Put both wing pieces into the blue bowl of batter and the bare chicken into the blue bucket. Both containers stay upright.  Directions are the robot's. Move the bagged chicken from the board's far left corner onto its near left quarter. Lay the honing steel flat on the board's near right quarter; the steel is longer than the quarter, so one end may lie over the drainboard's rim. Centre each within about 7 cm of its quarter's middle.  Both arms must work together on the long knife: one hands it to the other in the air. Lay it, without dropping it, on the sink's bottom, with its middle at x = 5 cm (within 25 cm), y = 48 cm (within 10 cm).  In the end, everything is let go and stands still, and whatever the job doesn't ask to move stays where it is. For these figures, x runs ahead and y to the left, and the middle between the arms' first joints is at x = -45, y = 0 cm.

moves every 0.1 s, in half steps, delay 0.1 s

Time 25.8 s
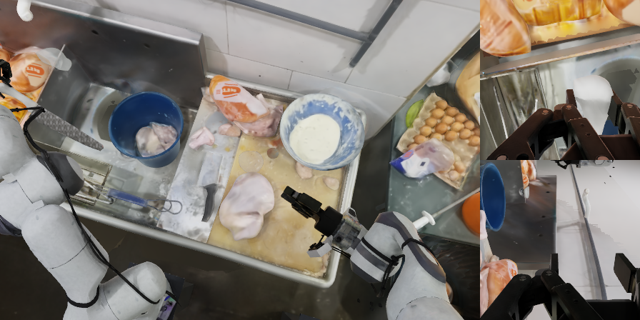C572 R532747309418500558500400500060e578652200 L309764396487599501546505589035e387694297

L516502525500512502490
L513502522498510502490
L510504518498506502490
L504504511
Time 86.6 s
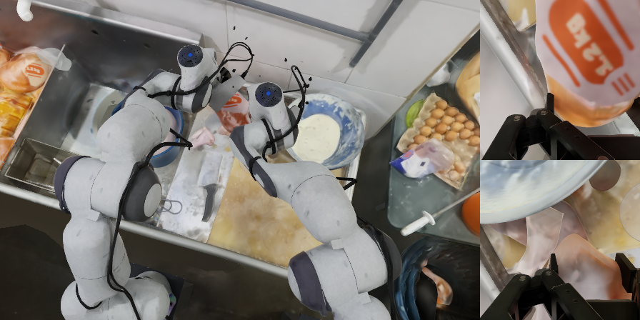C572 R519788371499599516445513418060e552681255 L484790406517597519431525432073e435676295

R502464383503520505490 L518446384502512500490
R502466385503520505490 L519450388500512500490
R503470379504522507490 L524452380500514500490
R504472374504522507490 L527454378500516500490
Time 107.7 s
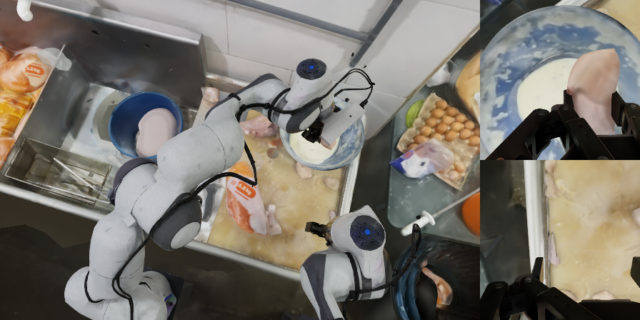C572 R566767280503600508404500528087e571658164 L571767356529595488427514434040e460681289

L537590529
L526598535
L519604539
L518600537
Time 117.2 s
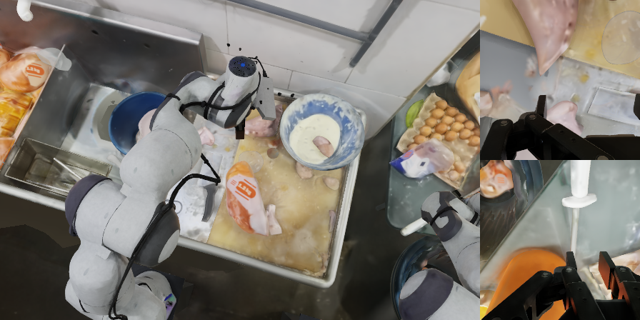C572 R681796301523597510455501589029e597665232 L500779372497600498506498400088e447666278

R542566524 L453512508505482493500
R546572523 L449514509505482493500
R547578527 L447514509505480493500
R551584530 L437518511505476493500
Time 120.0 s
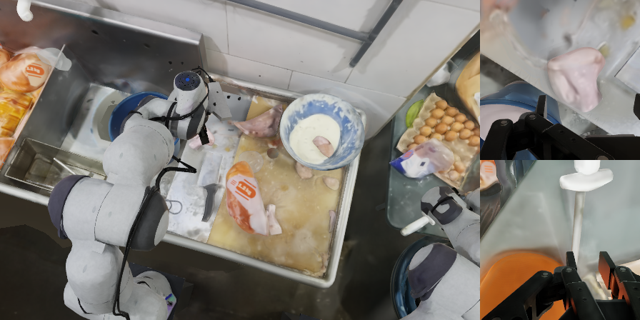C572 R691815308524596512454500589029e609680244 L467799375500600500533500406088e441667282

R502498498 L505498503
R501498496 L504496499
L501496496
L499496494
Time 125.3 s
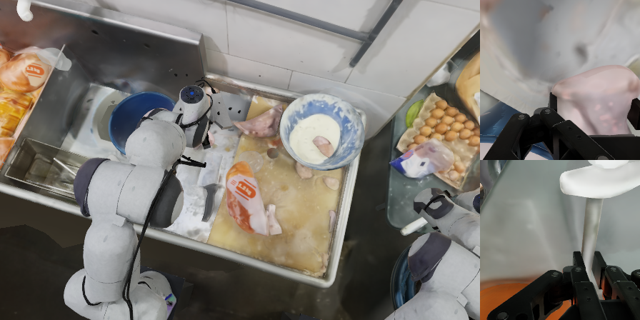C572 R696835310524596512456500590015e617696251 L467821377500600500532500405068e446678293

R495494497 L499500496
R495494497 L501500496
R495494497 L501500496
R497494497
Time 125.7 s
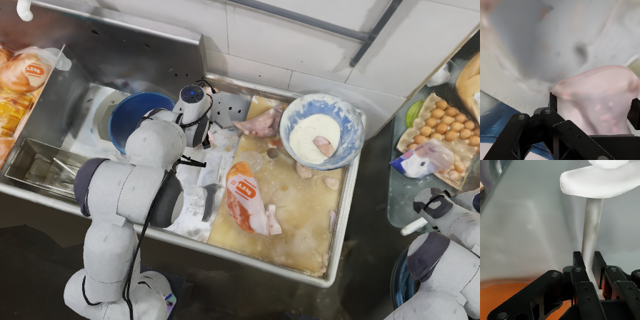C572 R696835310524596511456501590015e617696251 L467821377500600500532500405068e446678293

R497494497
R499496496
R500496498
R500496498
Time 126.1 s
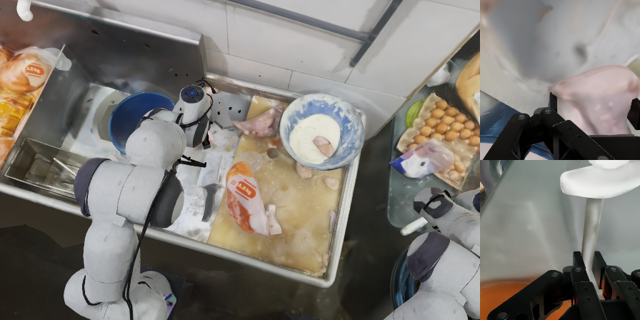C572 R696835310523597511456501590015e617696251 L467821376500600500532500405068e446678293

R500496498
R500496498
R500496498
hold
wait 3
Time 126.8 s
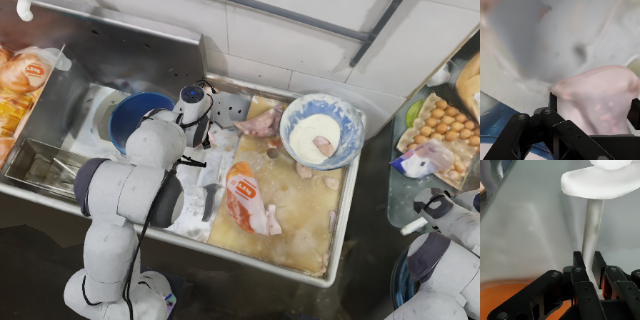C572 R695835310523597511456500590015e616695251 L467821376500600499532499405068e446677293

hold
R491468504502498500490 L500462498
R481436506502494500490 L500424498
R464406504502492500490 L508396498502504500490
R447386499500492500490 L513374503504506499490
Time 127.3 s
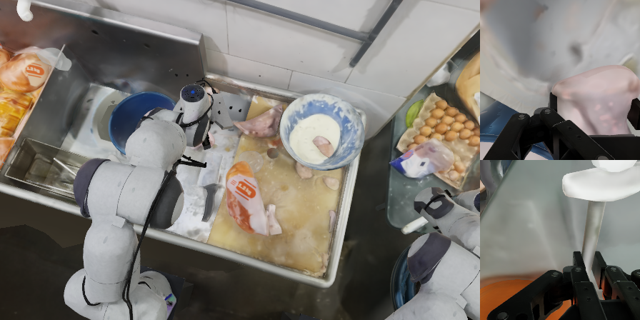C572 R695831310524596512456500590015e615692250 L468819375500600498532498405068e446676292

R423380484498490500490 L532368505508518498490
R405382467496490501490 L546374503510528498490
R403398457496490501490 L551396501512534497490
R406414453496492501490 L553416501512534499490
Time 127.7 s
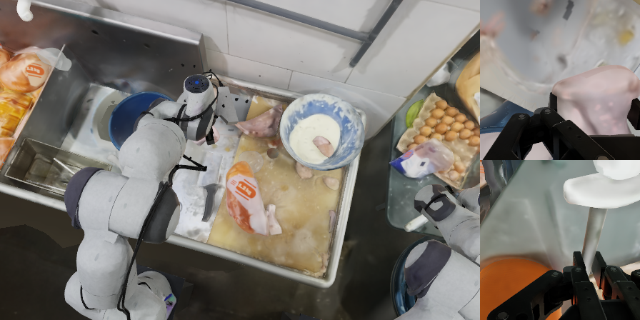C572 R686815310524596514453499588015e607679245 L474805375501600498524498403067e446670285

R414426453496494501490 L551430501510534500490
R439448464496496501490 L531448504509526502490
R440450470 L530448508511528502490
R441448474498494500490 L534442513511530502490
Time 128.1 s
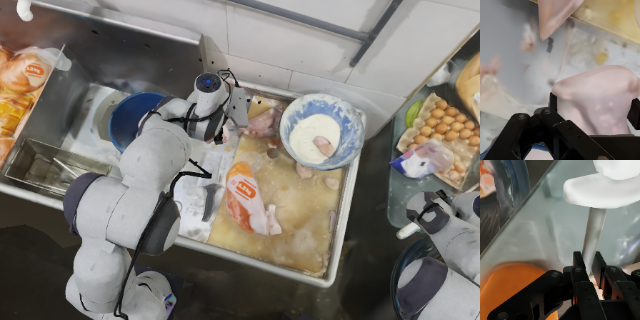C572 R673804304522596514452499587015e597667235 L485798373503600500508500400067e447668281

R435440473498494498490 L542436516513534501490
R449448480498494498490 L532440516511526502490
R442448478498492498490 L536438517513526501490
R436448477498492500490 L540436516513530501490
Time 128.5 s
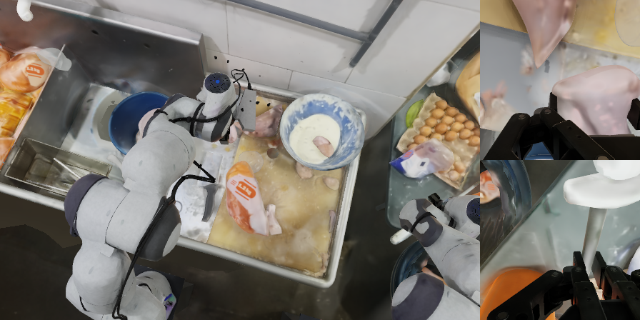C572 R664798300522597514450499587015e591661228 L492794372504600501494502400067e447667279

R427448475500490498490 L546434517513534501490
R445456481500492498490 L532442518511526502490
R439458480500492498490 L534440517511526502490
R434460479500490498490 L537438519513528503490
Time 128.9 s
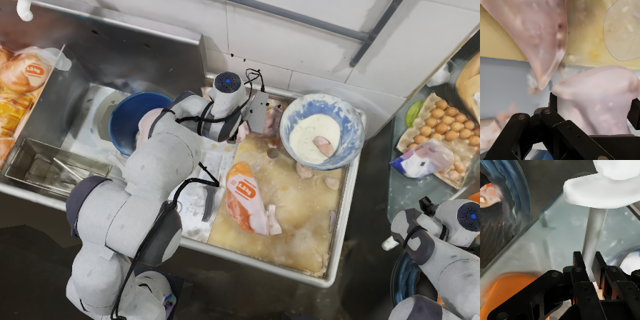C572 R655794297522597514447500585015e586657221 L499790371506600502482503402067e448666278

R426460477500488498490 L545434519513532501490
R446466485500490498490 L532440518513524501490
R441468484502490500490 L534440517513526501490
R437470483502488498490 L537438519513528501490
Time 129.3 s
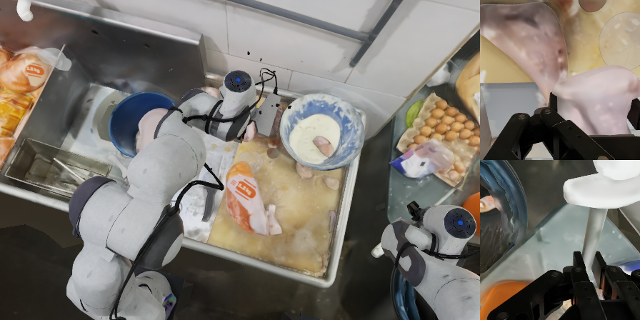C572 R644791293521597514444500583015e583654212 L507785370507600504469506405067e449666277

R426472481502486498490 L543434518513532501490
R440474486502490498490 L533440520513526501490
R436474487502488498490 L535440521513526503490
R434472488501488496490 L537438521513528503490
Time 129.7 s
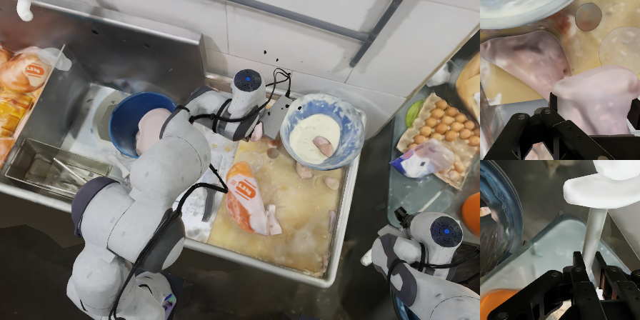C572 R632790289519597516440499580015e580652203 L515781369508600505455508411067e451666276

R425472485501486496490 L545434521513532501490
R441472490501488496490 L536442523513524501490
R438472489501488496490 L540444524513524501490
R436472487501488496490 L546446525513526501490
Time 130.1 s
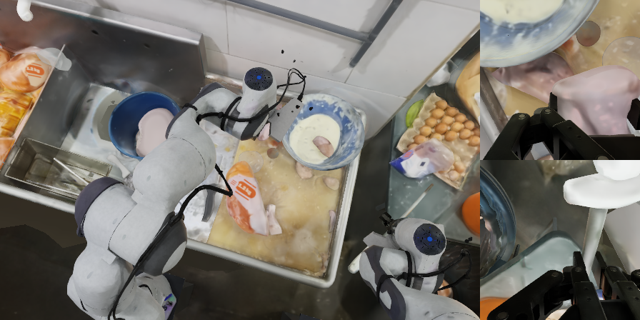C572 R622790286518597517436499576015e577652196 L522776368510599505445510417067e452666275

R426472487501486494490 L554446525513528501490
R441474492501488494490 L547452529513522501490
R437474493501486494490 L552460532513520501490
R434474496501486496490 L558466535513518501490
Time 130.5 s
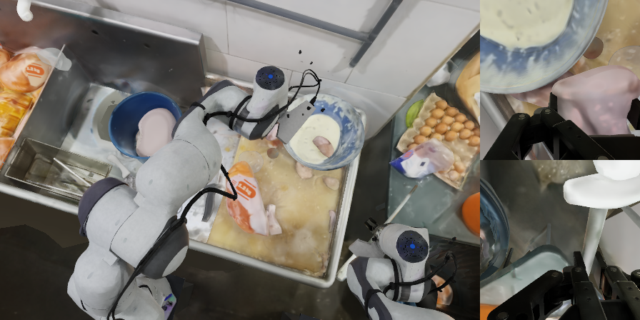C572 R610789282517597517431499573015e574652189 L529771367511599506435512425067e453666275

R423474496503484495490 L569470536513518501490
R441474502503488495490 L555474539511514502490
R437476503503486495490 L562478540511512502490
R433478504503486495490 L568482543511508502490
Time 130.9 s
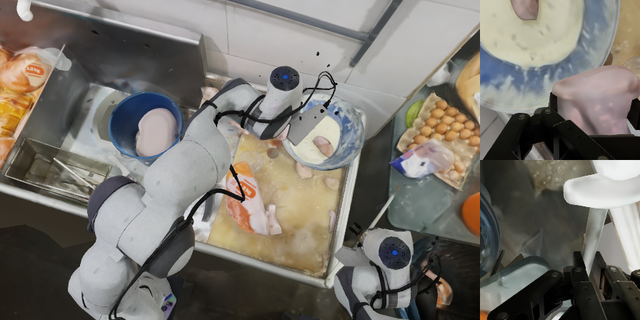C572 R598790279515597518426499567015e572653182 L539769366512599506429513431067e457669276

R426480508501484496490 L575484543511506502490
R416484508501482496490 L583490544511504502490
R409492503500482498490 L585498543509500502490
R403500496498482498490 L585502545508498500490
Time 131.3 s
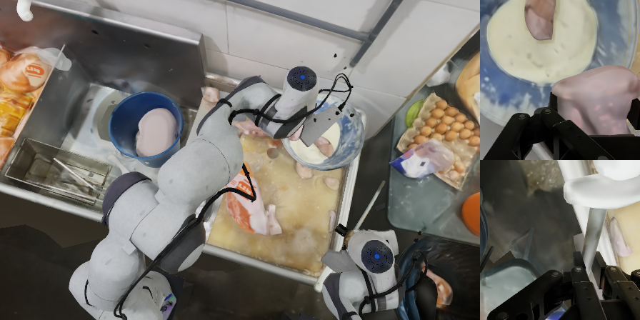C572 R586788281515597521420499561015e572653178 L551769365512599506426513434067e462673279

R424506490496484499490 L565500547508496500490
R426512487496480499490 L552514552510494500490
R428518487495478497490 L542528552511492502490
R428520487495476497490 L534534552511492502490
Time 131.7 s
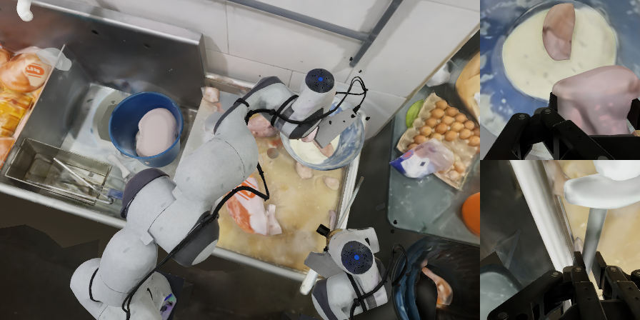C572 R574789281512597522416498554015e576654178 L559773365512599505425512435067e467679282

R422526490495472497490 L528552553511492502490
R421532492495470497490 L522564555512494499490
R423536496495470497490 L516566558512494499490
R443546502495472497490 L513562559514494497490
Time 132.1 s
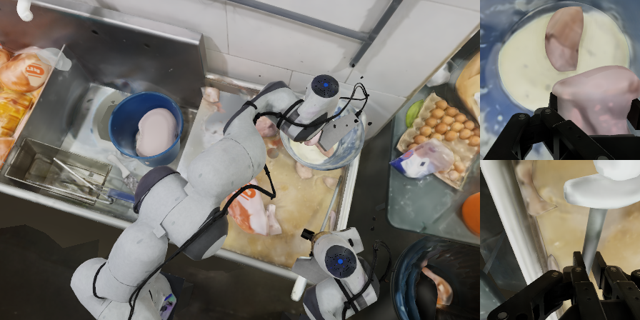C572 R563790279509597522410498543015e578653180 L563783366511599504425510435067e471685285

R465552508495476497490 L513548559514494497490
R484550514497480497490 L512534557514494497490
R494544518497484497490 L512522555514494497490
R499532525500486498490 L511512553514494497490
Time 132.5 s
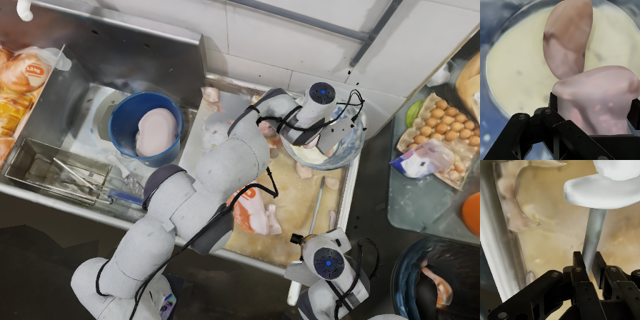C572 R556797277506598521405499533015e576652189 L564795367510599503425510434067e474691288

R502522528502490498490 L511506551514494497490
R505514532503490497490 L509502551514494497490
R505510534503492495490 L508500549514494497490
R504510536503494495490e493500553 L508500549514494497490
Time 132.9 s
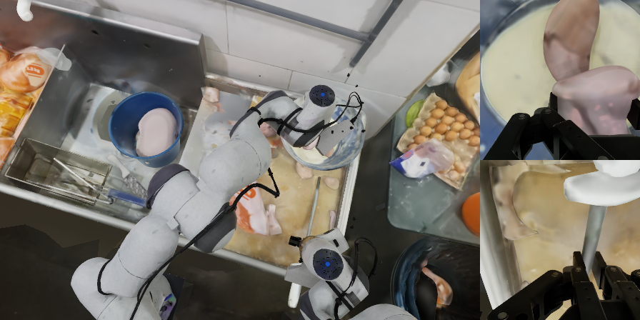C572 R556800276505598521404499530015e575652194 L564798367510599504425510434067e475693288

R502512536e493502555 L508502549514494497490
R500510539 L508500549514494497490
R500508539 L508498549514494497490
R498508539 L507498550514494497490
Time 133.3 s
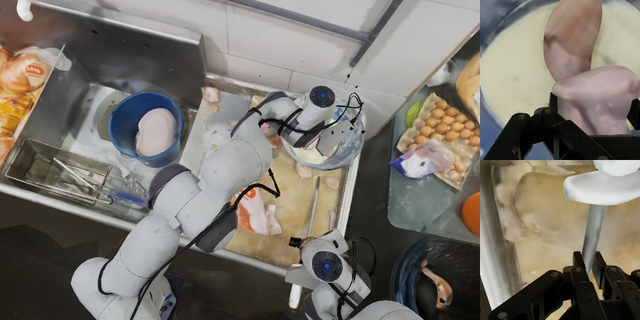C572 R556801276506597522404499528015e575652196 L564800368510599504425510435067e476694288

R500506539 L508496549513494495490
R500504539 L508496549513494495490
R500502539 L508496547513494495490
R500502539 L508496547513494495490
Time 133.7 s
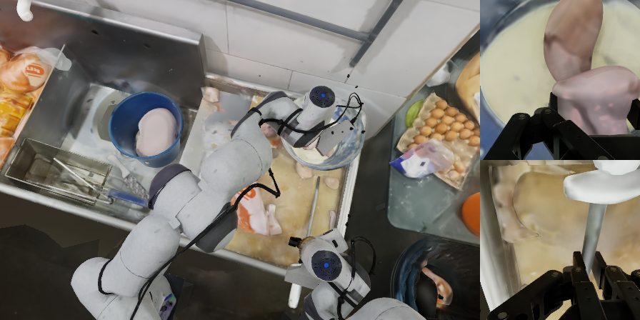C572 R556802277506597521404500528015e574652198 L565800369510599505425511434067e476695289

R499502535502498500530 L505498542512494497521
R500502527500498500530 L504498528508496498521
R499502515500500500530 L501498516504498499521
R500502502498500500522 L499496506500500500516
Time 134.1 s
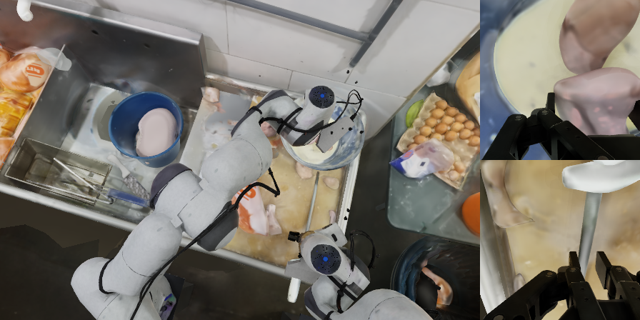C572 R556802281506597523404500528029e573652201 L566800373512599510427515434078e476696289

R500504492498500500509 L496494499
R501502487 L493494495
R501502487 L492496493
R502502489 L492496493
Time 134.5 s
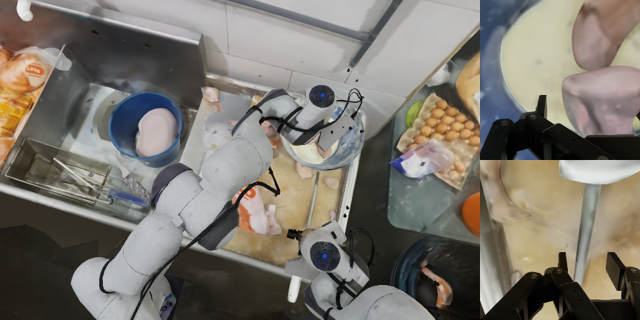C572 R556802282506597523404500528044e573652203 L566800375512599511427516433088e477697290

R501502487 L494496491
R500500490 L496496491
R501498494 L498496492
R502496498 L498496492
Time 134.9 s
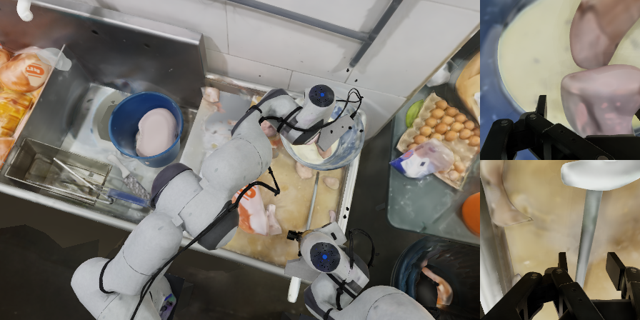C572 R556802281506597522404500528044e573652203 L566800374511599510427515433088e476697290

R500496500 L497496497
R500496500 L497496497
R500496500 L498496498
R500496500 L498496498
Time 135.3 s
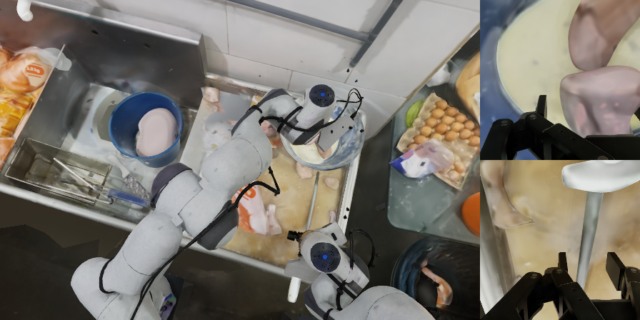C572 R556803281506597522404500528044e573652203 L566800374511599510427515433088e476697290

R500496500 L498496498
R498496500
R498496500
R500496498
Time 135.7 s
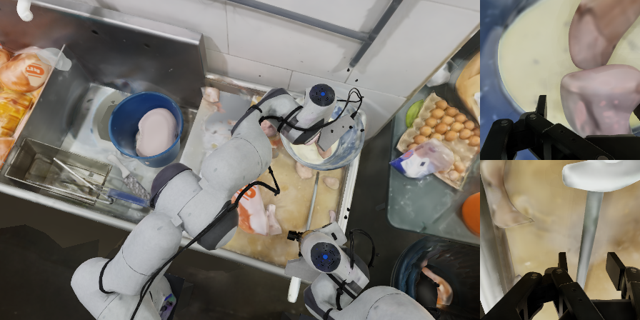C572 R556802281506597522404500528044e573652203 L566799374511599510427515433088e476697290

L498502498
L498502498
L498502498
L497502497
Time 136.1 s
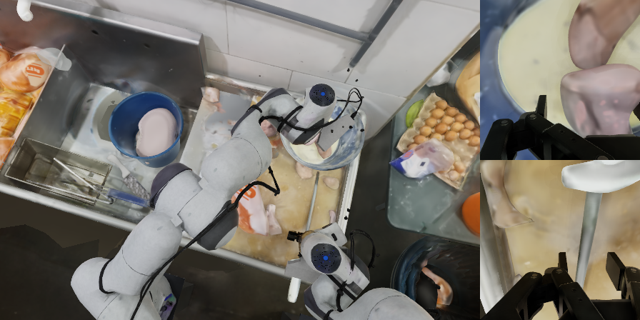C572 R556802281506597522404499528044e573652202 L566799374511599510427515434088e476697290

L497502497
hold
hold
hold
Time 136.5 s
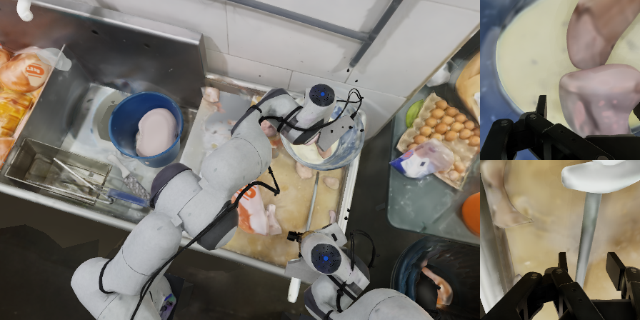C572 R556802281506597522404499528045e574652202 L565800374511599509427515434088e476697290

hold
hold
hold
hold
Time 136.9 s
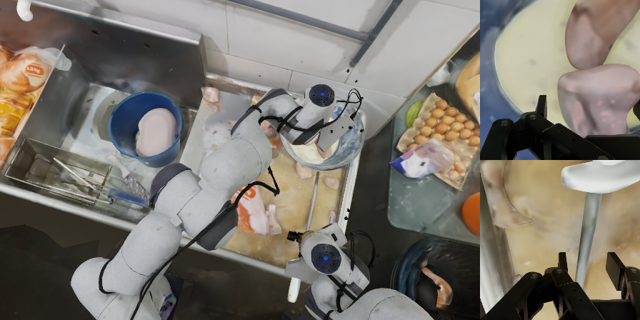C572 R556802281506597522404499528045e574652201 L565799374511599509427514434088e476696290

hold
L502502502
R498456492 L498456498
R496412482 L492412493
R499372467502498498514 L487370486
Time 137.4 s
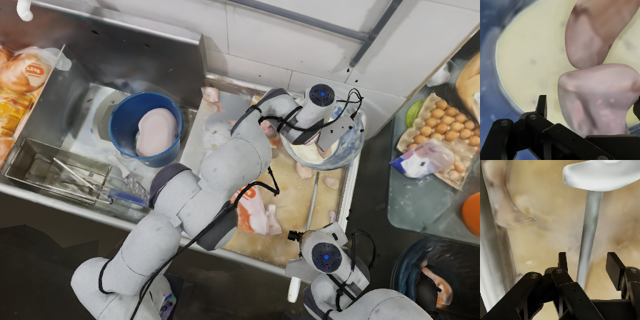C572 R557801281506598521404500528045e576652198 L565798374511599510427515434088e476695289

R501342455504498501514 L477346478
R514336442505498505540 L464346467
R524344431506498509532 L455356461
R516398441504496509529e621624327 L442390451
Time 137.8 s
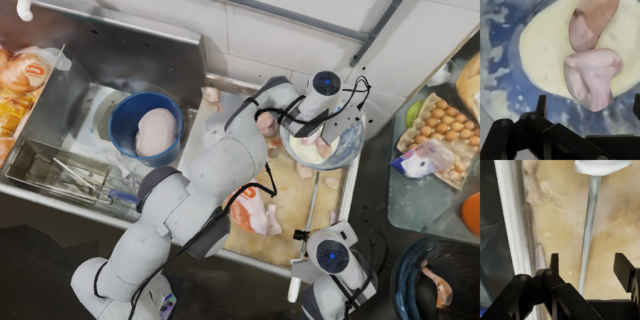C572 R560780278510597520404504529065e591658172 L563776373512599512427517434088e471685284

R505446458504498507517e576588398 L434420449
R495488475503498505505 L433444447
R492506490 L450470459
R496508501 L456478464
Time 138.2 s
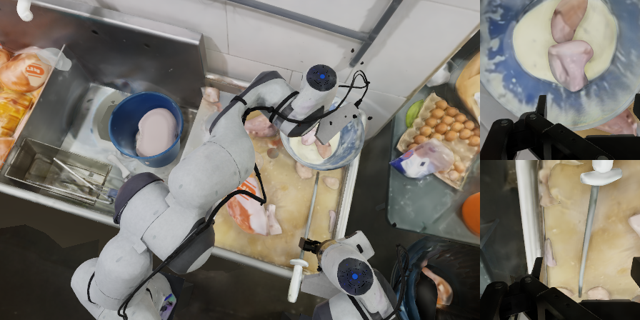C572 R562769272505597523404499528088e604673152 L555762367511599511426516434088e464674277

R499506504 L463484469
R501504506 L467484472
R504502507e517494521 L473484477
R508500509e516496517 L478482482
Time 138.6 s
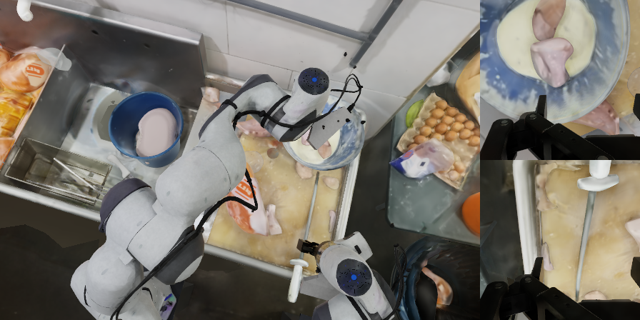C572 R561771271505597522404499526088e605673152 L549760362509599510426514434088e460668273

R506496509 L483484487
R506492509 L488486490
R506490509 L490486492
R506492507 L492486491501498494500
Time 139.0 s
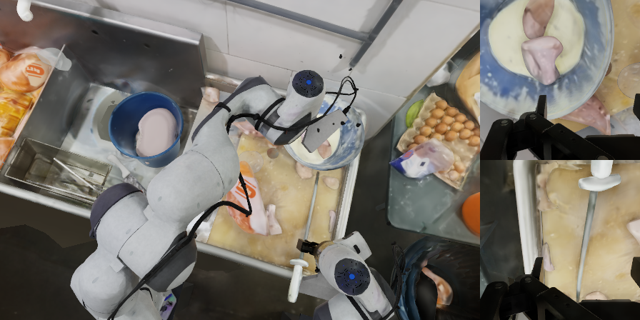C572 R561771272506597522404499527088e607673154 L545758359509599510426513434088e457665270

R503496503 L492486493501498494500
Re512502508 L497488497
Re512502508 L502490500
L505492503
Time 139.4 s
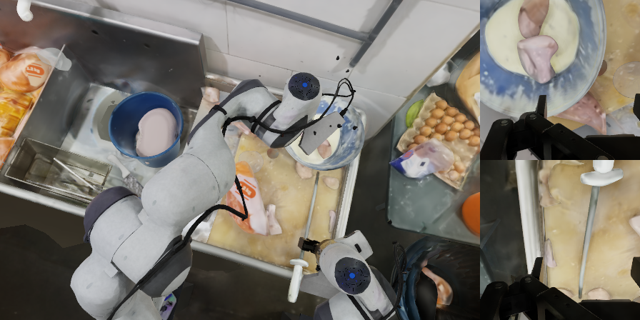C572 R562770272507597523404500528088e607673154 L543757358509599510426514434088e455664269

L509492504
L507494505
L505496503
L504496501
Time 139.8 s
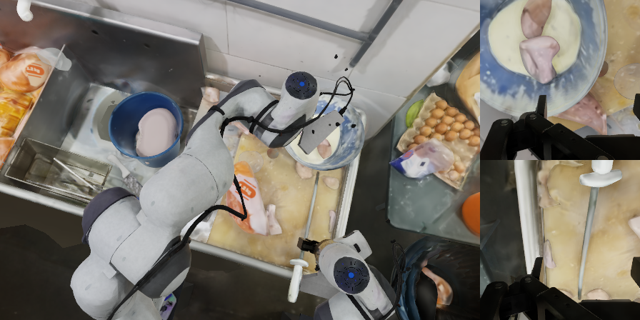C572 R561770272506597522404500528088e608673155 L544756358511599510427515433088e455664268

L504498501
L504498499
L504498499
L504500499
hold
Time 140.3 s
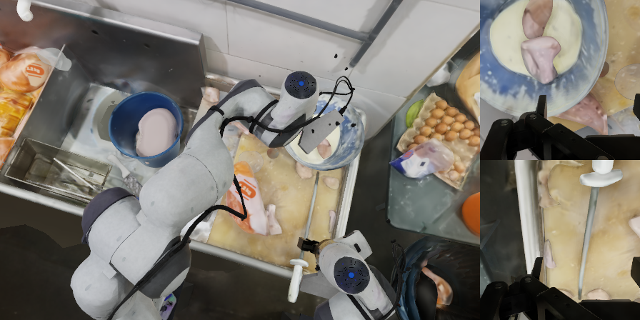C572 R561770272506597522404500528088e608673155 L544756358512599510427516433088e455664268

hold
hold
hold
hold
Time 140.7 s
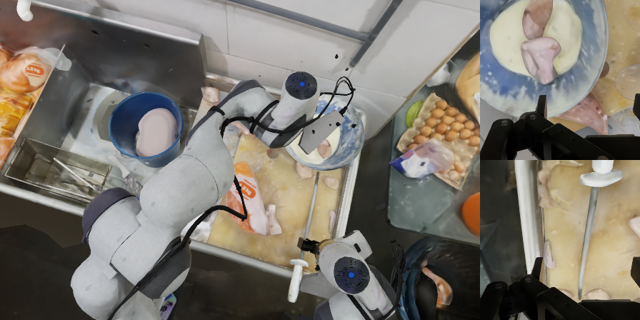C572 R561770272506597522404500528088e608673155 L544756358512599510427516433088e455664268

hold
hold
hold
hold
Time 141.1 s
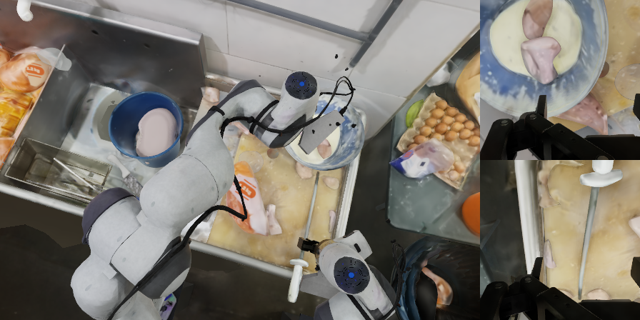C572 R561770272506597522404500528088e608673155 L544756358512599510427516433088e455664268

hold
hold
hold
hold
